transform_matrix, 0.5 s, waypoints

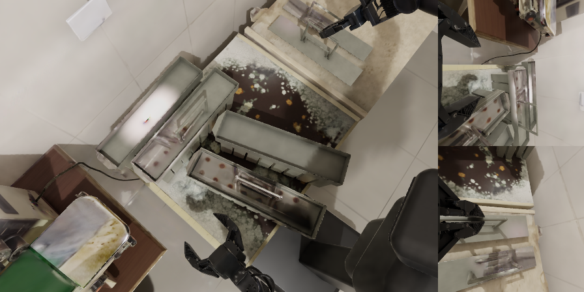R 457 -601 142, 49 20 -85, -4 -97 -25, 8. L 382 232 230, 82 -11 -56, -13 -99 0, 103. Camera 341 192 1065, 16 -21 -96, -79 -62 0
right matrix: 0.872 -0.039 0.489 0.457 -0.158 -0.966 0.204 -0.601 0.464 -0.254 -0.848 0.142; gripper: 0.008
left matrix: 0.556 -0.131 0.821 0.382 -0.078 -0.991 -0.106 0.232 0.827 -0.005 -0.561 0.230; gripper: 0.103

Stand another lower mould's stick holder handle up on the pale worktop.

right matrix: 0.866 -0.038 0.499 0.465 -0.160 -0.966 0.205 -0.607 0.474 -0.257 -0.842 0.120; gripper: 0.000
